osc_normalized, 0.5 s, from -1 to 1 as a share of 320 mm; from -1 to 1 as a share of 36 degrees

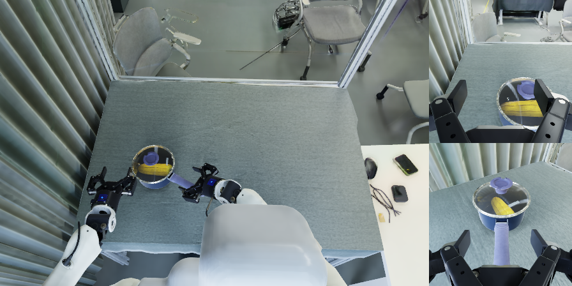R 420 151 164, 43 75 -51, 86 -50 -1, 87. L 405 371 271, 95 0 -31, 0 -100 0, 82. Camera -16 34 1227, 48 2 -88, 3 -100 0

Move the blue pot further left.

[-0.026, -0.047, 0.103, 0.004, -0.003, 0.001, -1.00, 0.000, 0.000, 0.000, 0.000, 0.000, 0.000, -0.87]
